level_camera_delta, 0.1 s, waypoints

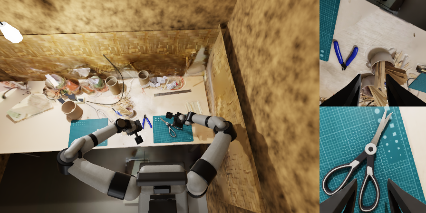R 88 1189 414, -39 91 9, 25 1 97, 42. L -184 1074 323, -4 100 9, -90 1 -44, 34. Camera 1251, -2 91 42, 100 2 0

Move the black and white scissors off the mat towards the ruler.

R498499502502500500501 L501500497499500500499
